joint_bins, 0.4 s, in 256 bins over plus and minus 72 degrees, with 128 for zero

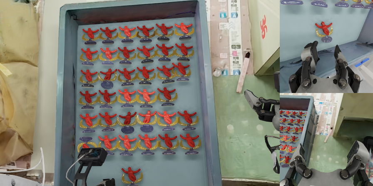R joints -89 -80 92 -127 -76 -2 63, 460 -234 212, 82 14 -55, 15 -99 -4, 121. L joints -30 -68 77 -132 -74 -2 23, 220 126 89, 13 -41 -90, 3 -91 42, 42. Camera 290 -6 897, 23 10 -97, 1 -99 -11

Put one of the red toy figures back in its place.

128 128 128 128 128 128 128 255 136 125 124 134 127 128 130 87
